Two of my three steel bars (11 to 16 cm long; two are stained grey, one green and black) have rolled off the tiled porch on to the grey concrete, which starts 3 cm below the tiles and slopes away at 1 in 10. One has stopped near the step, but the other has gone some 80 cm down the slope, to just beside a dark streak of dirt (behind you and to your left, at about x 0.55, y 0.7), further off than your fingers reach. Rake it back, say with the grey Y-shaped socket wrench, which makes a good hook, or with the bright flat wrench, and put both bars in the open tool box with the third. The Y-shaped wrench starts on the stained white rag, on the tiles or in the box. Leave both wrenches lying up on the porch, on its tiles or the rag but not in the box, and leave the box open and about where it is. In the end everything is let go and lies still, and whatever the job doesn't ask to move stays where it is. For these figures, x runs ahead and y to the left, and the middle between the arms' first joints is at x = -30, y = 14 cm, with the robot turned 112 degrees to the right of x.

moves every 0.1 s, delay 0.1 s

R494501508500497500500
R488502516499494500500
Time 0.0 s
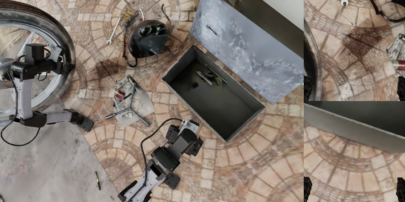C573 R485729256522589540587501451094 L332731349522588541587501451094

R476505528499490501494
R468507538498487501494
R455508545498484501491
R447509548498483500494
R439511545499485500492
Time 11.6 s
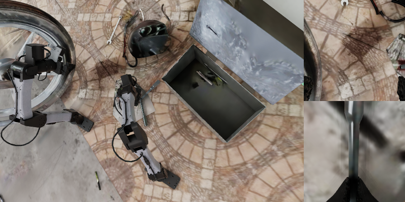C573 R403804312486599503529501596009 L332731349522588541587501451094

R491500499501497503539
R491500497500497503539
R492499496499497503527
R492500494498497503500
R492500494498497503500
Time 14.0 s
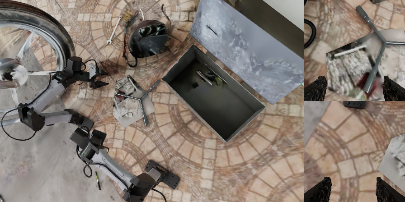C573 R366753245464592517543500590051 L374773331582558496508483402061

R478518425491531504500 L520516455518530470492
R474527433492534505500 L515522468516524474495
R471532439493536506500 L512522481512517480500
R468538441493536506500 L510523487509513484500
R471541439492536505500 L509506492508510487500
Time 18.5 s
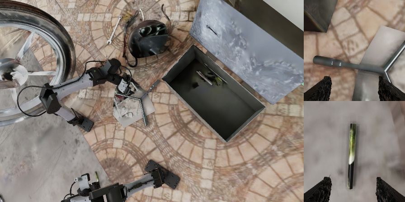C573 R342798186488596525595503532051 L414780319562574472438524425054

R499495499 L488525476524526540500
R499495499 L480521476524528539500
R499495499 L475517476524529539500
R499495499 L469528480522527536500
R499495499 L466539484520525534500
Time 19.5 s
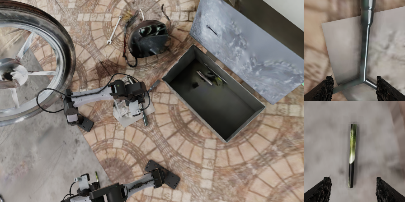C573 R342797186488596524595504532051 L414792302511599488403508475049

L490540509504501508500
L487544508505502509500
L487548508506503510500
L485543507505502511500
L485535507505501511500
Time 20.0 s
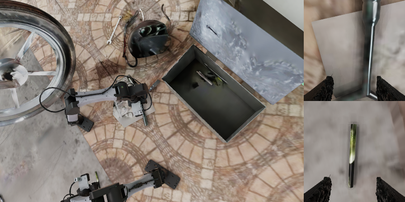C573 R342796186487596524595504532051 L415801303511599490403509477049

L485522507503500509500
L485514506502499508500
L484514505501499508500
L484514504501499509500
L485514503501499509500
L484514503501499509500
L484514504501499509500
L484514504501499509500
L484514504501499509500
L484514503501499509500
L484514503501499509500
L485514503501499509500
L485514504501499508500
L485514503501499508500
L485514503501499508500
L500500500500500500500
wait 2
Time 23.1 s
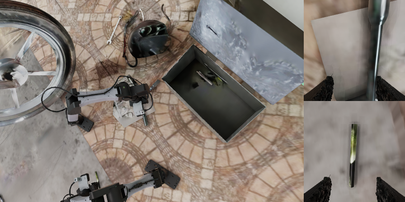C573 R342796186487596524595505532051 L417801304513599491403510477049

L497503500
L497503499
L497503499
L496503499
L496503500
L496503500
L496503500
L490504501500500505500
L484504503501500508500
L482502505502499509495
L483501507503499509495
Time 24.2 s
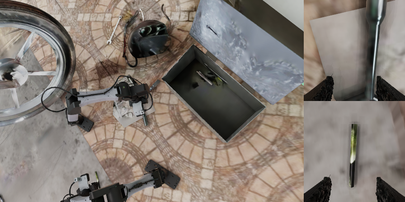C573 R342796186487596524595505532051 L415800303510599490403508477047

L483509508503499509494
L482517508503499510500
L486523507503499508500
L489528507503499506500
L489525507503499505500
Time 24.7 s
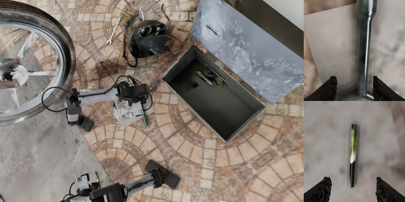C573 R342796186487596524595505532051 L413802304507599492403504477042

L490521507503499505500
L493513504501499503500
L495507501
L495507501
L495507502
L495507502
L495507502
L495507502
L495507502
L495507502
L495507502
L496507502
L496507502
L495506502
L496506502
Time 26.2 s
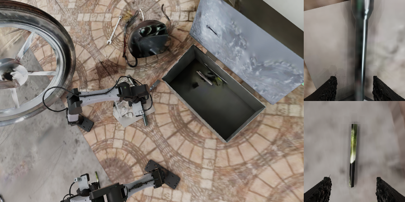C573 R342796186487596524595505532051 L412803304505600492403503477042

L496505502
L496505502
L496505502
L496505501
L496505502
L496505501
L496505501
L496505501
L496505501
L496505501500500501460
L496505501500500501460
L496505501500500501481
L499505502500500500490
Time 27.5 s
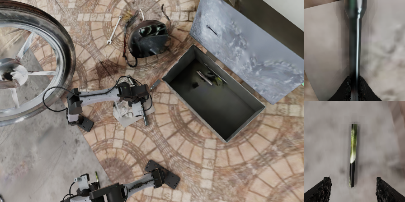C573 R342796186487596524595505532051 L412803304504600492403502476011

L499505502500500500490
L499505501500500500490
L500492502
L501480502501500499490
L502463503501500498490
L503447503502499497490
L504435505502492495490
L502431505502484494490
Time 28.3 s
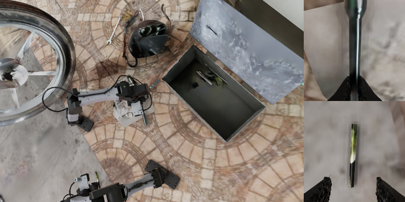C573 R342796186487596524595505532051 L413797304504600492403502475011

L496443504501474496490
L493452505500467496490
L493458506500463495490
L495460507501460493490
L495462508502459493490
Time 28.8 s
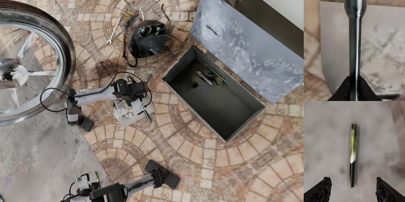C573 R342796186487596524595505532051 L412790305504600492418499443011

L495465507502458493490
L497467508502458492490
L499469509502458491490
L502468511502458490490
L505468513503458490490
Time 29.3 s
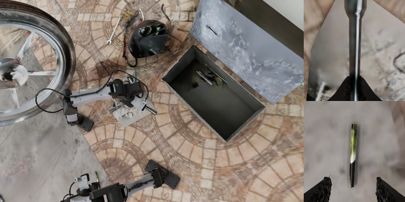C573 R342796186487596524595505532051 L408789305504600494454496412011

L507468514503458490490
L507469514503458490490
L507469514503457490490
L508469515504457490490
L510470517504457490490
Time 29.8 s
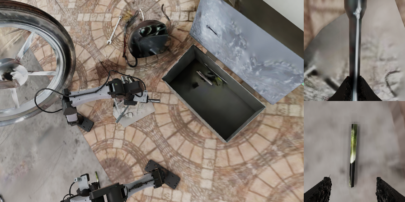C573 R342796186487596524595505532051 L408789307505600497501497400011

L511470518504458490490
L513470520504458489490
L515470521505458489490
L517473521505458490490
L517477520504458491490
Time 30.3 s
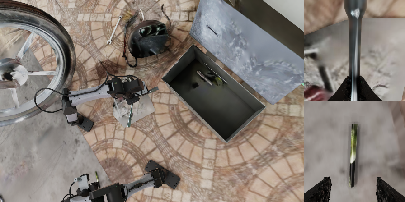C573 R342796186487596524595505532051 L409787311506600502547498412011

L514497517503467493490
L508517515503476496490
L506529513503486497490
L505533511503492498490
L508527510504495496490
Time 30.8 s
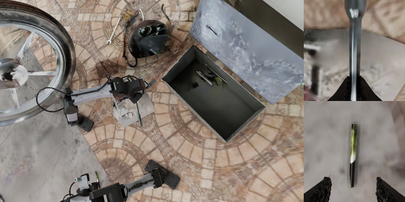C573 R342796186487596524595505532051 L409795312504600503569499428011

L510520511504497495490
L510516511505497495490
L509515511504498495490
L508509510504498496490
L506505509504498497490
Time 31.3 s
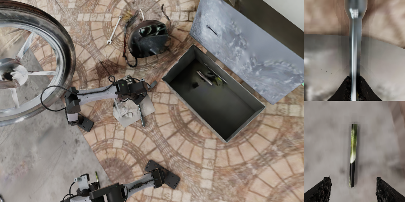C573 R342796186487596524595505532051 L409803312505600503571499429011

L505505509504498497532
L505504509504498497532
L504503509503499497524
L503502508503499498500
L502502508503499499500
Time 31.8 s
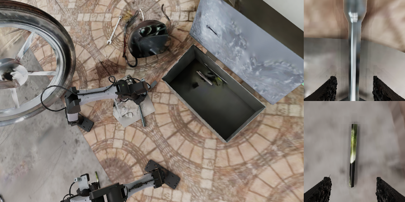C573 R342796186487596524595505532051 L410804313506600504571499429042

L502501508503499499500
L502491508503499499500
L502481508503499499500
L504461508503499498506
L503442508503499498506
L499432512499503493507
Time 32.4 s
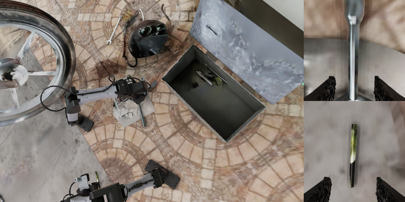C573 R342796186487596524595505532051 L412798313507600505571498430047

L491430515494508489500
L481445518490515481500
L481456519489521472500
L481468513492526464500
L489475510496529458500
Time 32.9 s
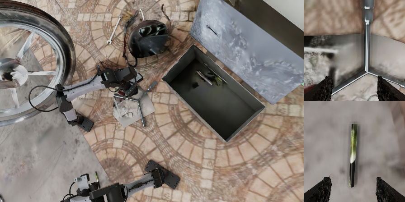C573 R342796186487596524595505532051 L401786321521597491563479425051

L496474507502531454500
L500469507508531450500
L498463505514530448500
L495461503519529448500
L492459500524528448500
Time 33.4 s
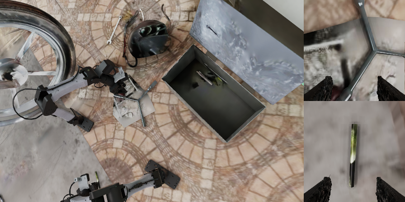C573 R342796186487596524595505532051 L390786323556580478527457414051

L490460497528527449500
L487462493531525451500
L484463490534524452500
L486478489533521457500
L489494489532518462500
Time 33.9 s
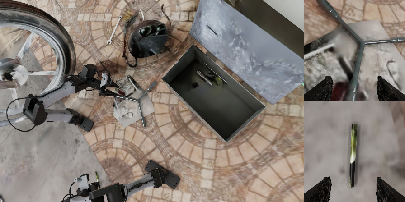C573 R342796186487596524595505532051 L379784319583552479491475404051

L497504492526515470500
L502507497520512476500
L507496503516509482500
L507488504514506485500
L507480505512504488500
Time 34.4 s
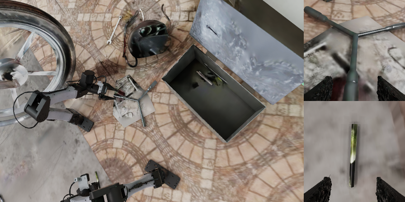C573 R342796186487596524595505532051 L377792317589540477479491403051

L506481504510503491500
L505483502508503493500
L504484502507503493500
L504484502507503493500
L504484502507503493500
L504484502507503493500
L504484502507503493500
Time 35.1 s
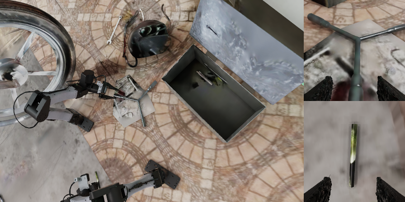C573 R342796186487596524595505532051 L378791317589539478478494403051

L504484502507503493500
L504486502505502495500
L503491501503501496500
L502494501502501498500
L502495501
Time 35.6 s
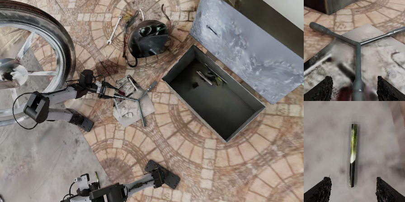C573 R342796185487596524595505532051 L378788317591536478476500403051

L501495501
L502495501
L502495501
L501496501
L501496501
L501496501
L502495501
L502495501
L501496501
L501496501
R499512502502501496500 L500509499501500501500
R498524504503503491500 L499522497502500502500
R495537506505505487500 L498535495503500504494
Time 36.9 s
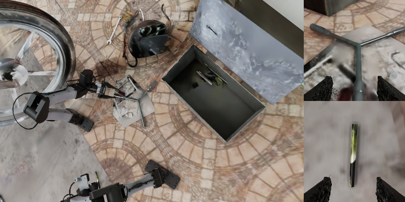C573 R341797185487596524595504531051 L379788318591535478476503403051

R498548510506507483500 L495548492501500507494
R504546512505505485500 L496543495502499506500
R508539514504504489500 L498533498503499504500
R510530515503503493500 L499525499504499503500
R510528515502502495500 L499523499503499502500
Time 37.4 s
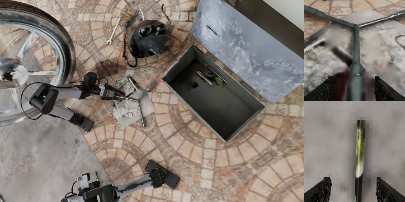C573 R339810186500596528595492529051 L377800317590538478476501403046

R510530514502501495500 L499523497502499503500
R509532514502500495500 L498524496501499503500
R505526511501500496500 L498519496500499503500
R505522509501500496500 L498515496500499503500
R503510505501500498500 L498510498499499503500
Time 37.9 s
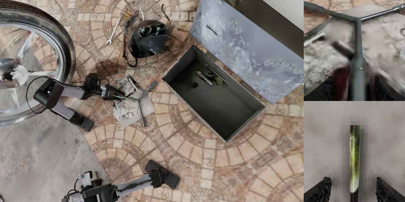C573 R340814188501596528596491527051 L378804317590537478475504403046

R500502502500499499500 L498507499497498503500
R500502503 L498507499497498503500
R501503503 L499507499497499503500
R500503503 L499507498497499503500
R501503503 L499507498497499503500
R501503503 L499507498497499503500
R501503503 L499507498497499503500
R501503503 L499507498497499503500
R501503503 L499507498497499503500
R501503502 L499507498497499503500
R501503503 L499507498498499503500
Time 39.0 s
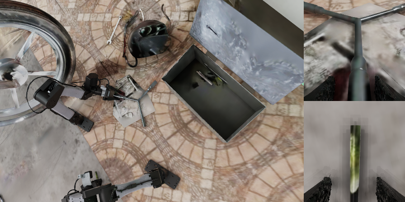C573 R340814188501596528596491528051 L378804317590537478475504403046

R501503502 L499507499498499503500
R501503502 L498507499498499503500
R501503502 L498506499498499503500
R501503502 L498507499498499503500
R501503502500501500460 L498507499498499503460
R500503502500501500460 L498506499498499503460
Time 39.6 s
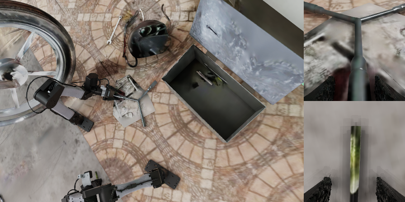C573 R340814188501596528595491528032 L378804317590537478475503403025

R501503501500501500468 L499507500498498503475
R502503501501501499488 L499507500499498503479
R502503501501500499492 L498507501499498503479
R502502501501500499492 L498507501499498503479
R502502501501500499492 L498507501499498503490
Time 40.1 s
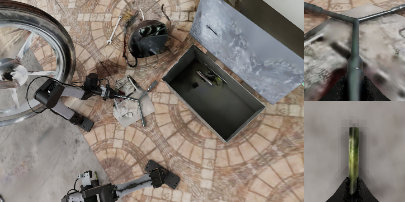C573 R339814188500596528596491528009 L378804316590537478475503403022

R505492501 L501500500500500499490
R508482502 L503493499501502496490
R514462507501498499492 L504480499501503495490
R519442511501496500492 L504468499501503494490
R522425526501488502492 L504450499501504492490
R524419540501481504492 L504433499501504488490
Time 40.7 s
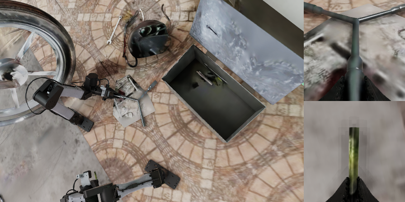C573 R342803190498596527594493532009 L377801316590538478476502403022

R527426556502472504492 L505415499502506483490
R528434563504465503492 L505405498501507479490
R528439562505460504492 L504396507506503477490
R524441557505457506492 L503392517512498476490
R524443554504459507492 L499385534523489475490
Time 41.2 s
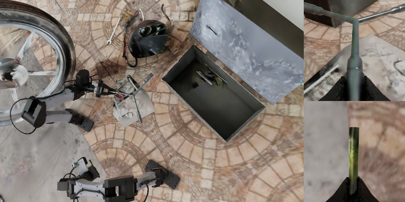C573 R354776216483595525579498561009 L378775320595527484481510402022

R523444553504462508492 L496378547532482474490
R524449554505470507492 L488370551539476473490
R527453554505476506492 L481362551542472471490
R528456556505486506492 L470355541543471470490
R527453559505494508492 L462349531544471468490
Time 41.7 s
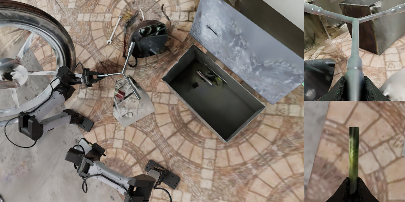C573 R367759244472593524562499578009 L374743338598506518514537408022

R531456559506504509492 L453347517544472468490
R534459559506511509492 L446345504545473467490
R539463557506516509492 L438347490545474468490
R543463556506519509492 L432349479545474468490
R548465555507521508492 L427354466545475468490
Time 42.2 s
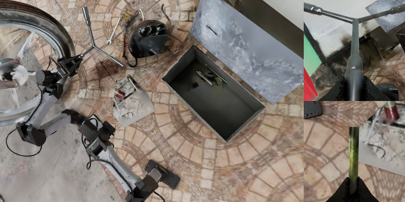C573 R386747270473590535578499563009 L358706349586472543551555434022

R551467553507522507492 L424360455545475469490
R555470548507522506492 L422368442545475470490
R557472546507523505492 L422375433544475471490
R561473540507523505492 L424384422544474472490
R564473537507523504492 L426391414544474473490
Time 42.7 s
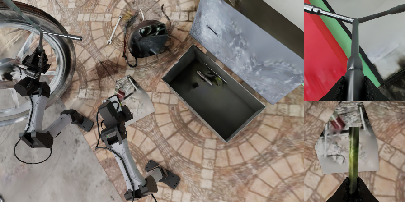C573 R413738289486586549595498531009 L331670343560437550579557477022

R568475532507523504492 L429402405544473474490
R570476530507524503492 L433411401544473475490
R571480525507524503492 L440423394544473476490
R571482523507524502492 L448432390545473477490
R573486520506525502492 L459444386547474480490
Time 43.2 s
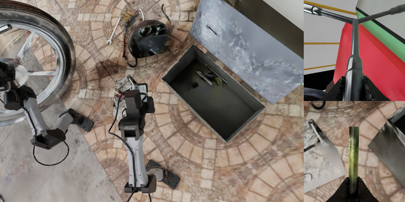C573 R445732298504584554600499495009 L303641317525409534585538537022

R574487519506526501492 L467455386547475482490
R576490515505527501492 L473469390547475486490
R577492511504528501492 L479480393547475489490
R579493505504529500492 L474495399545476490490
R579494500504529500492 L462507404543477490490
